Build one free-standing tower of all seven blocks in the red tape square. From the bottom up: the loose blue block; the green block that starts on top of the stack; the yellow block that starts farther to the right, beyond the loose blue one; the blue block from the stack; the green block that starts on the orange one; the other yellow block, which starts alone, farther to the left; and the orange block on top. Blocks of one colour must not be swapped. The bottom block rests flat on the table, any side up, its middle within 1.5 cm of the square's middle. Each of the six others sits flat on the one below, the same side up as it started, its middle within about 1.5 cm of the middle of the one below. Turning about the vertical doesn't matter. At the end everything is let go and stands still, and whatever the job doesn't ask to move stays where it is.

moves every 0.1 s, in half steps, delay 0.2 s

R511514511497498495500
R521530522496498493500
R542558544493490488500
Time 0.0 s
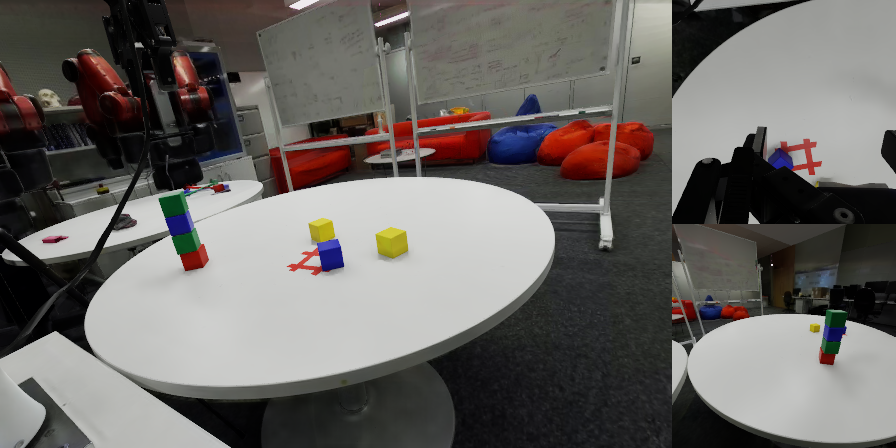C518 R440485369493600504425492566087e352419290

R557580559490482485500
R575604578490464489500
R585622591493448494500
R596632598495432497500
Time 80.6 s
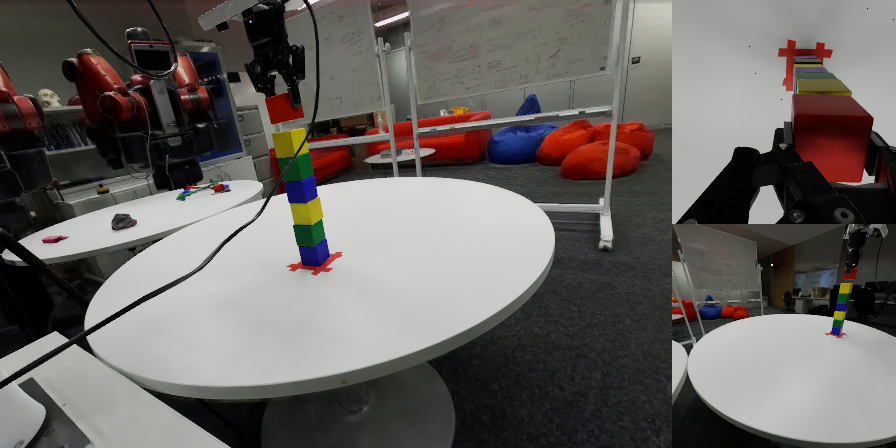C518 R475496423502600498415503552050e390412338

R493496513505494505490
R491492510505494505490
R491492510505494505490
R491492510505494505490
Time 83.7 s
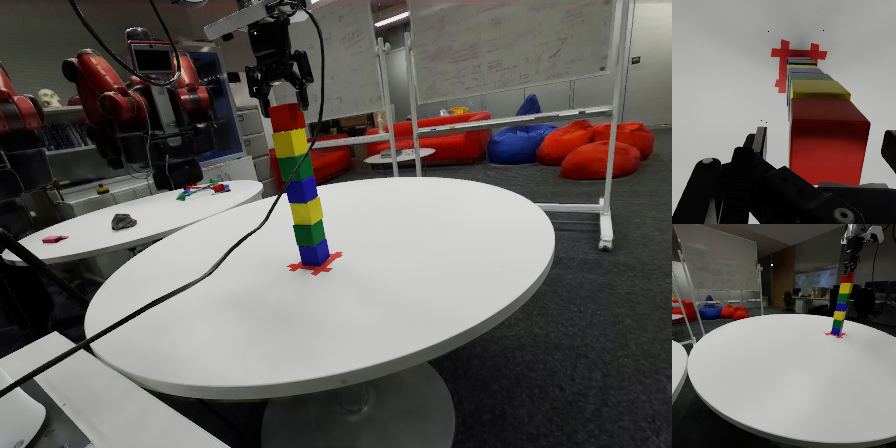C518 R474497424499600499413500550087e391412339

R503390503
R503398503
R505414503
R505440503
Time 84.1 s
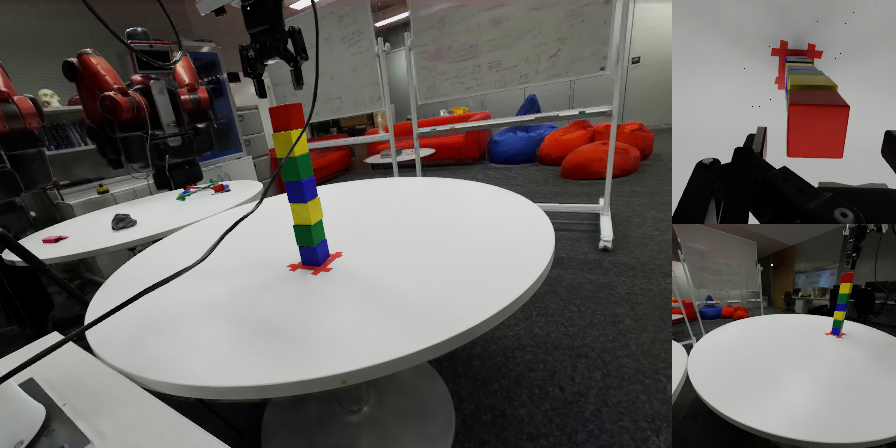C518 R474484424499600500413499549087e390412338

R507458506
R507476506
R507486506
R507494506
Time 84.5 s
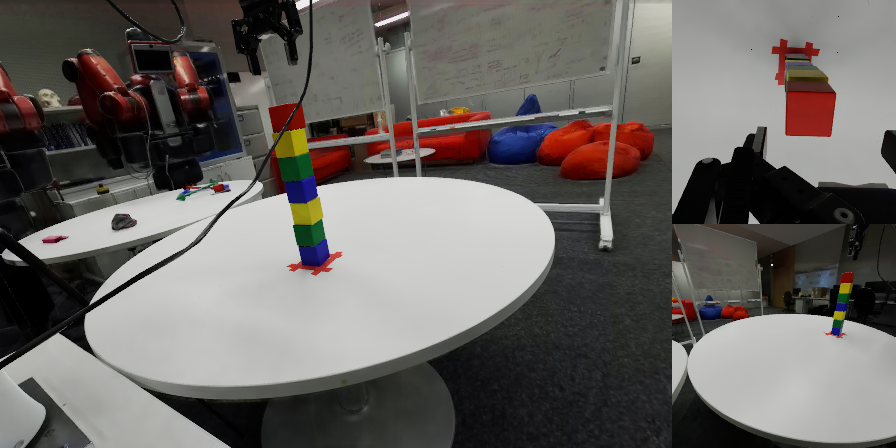C518 R474476424499600500413499549087e390412337

R507496506
R509496506
R509498506
R507498506
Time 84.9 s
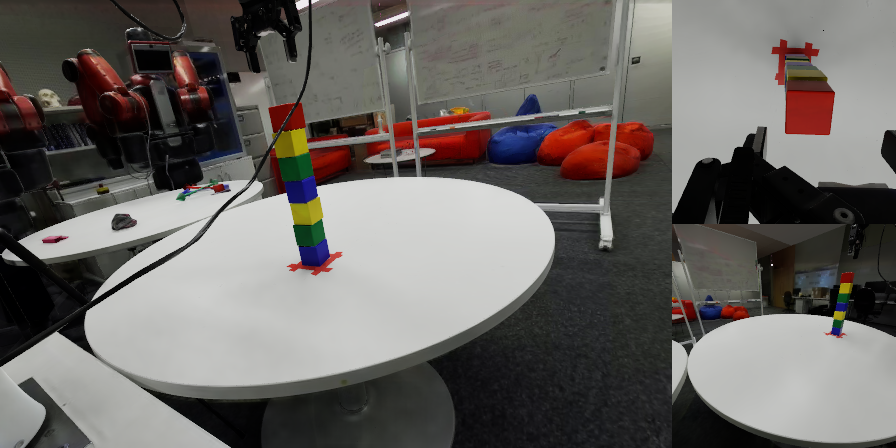C518 R474476424499600500413499549087e390412338

R505500503
hold
hold
hold
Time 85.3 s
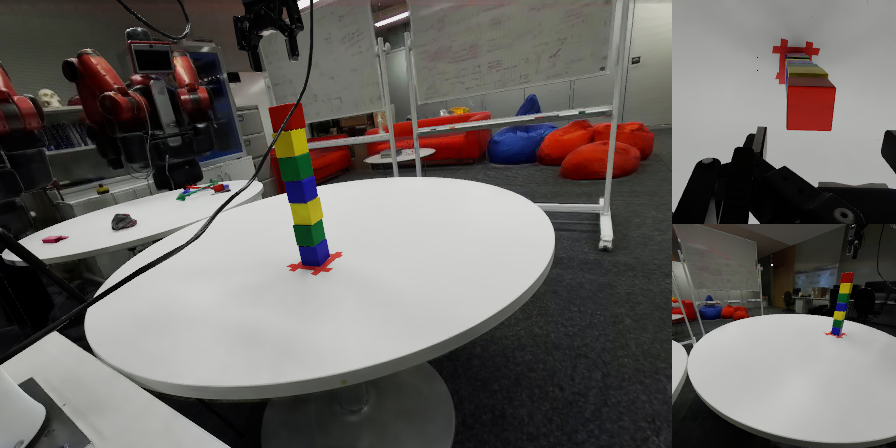C518 R474476425499600499413500550087e391412339

hold
hold
hold
hold
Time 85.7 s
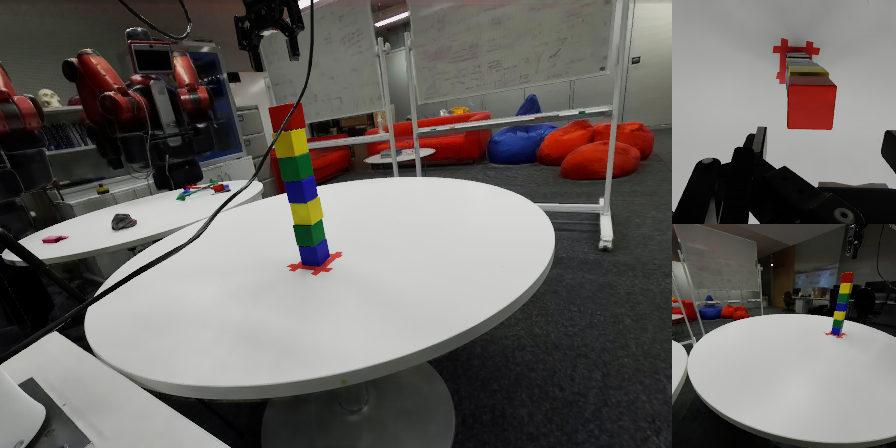C518 R475476425499600499414500550087e391412339

hold
hold
hold
hold
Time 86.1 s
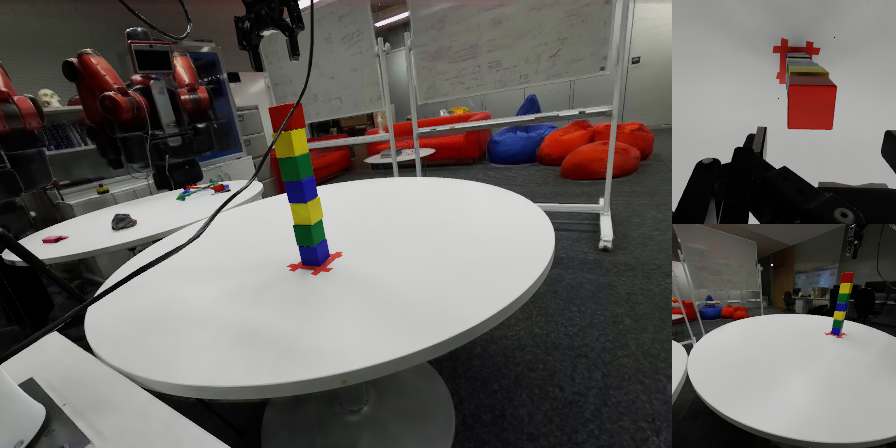C518 R475476425499600499414500550087e391412339

hold
hold
hold
hold
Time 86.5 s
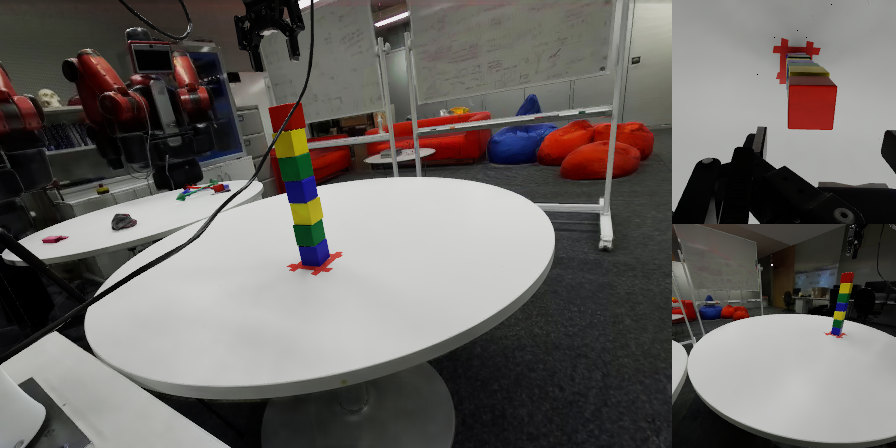C518 R475476425499600499414500550087e391412339

done
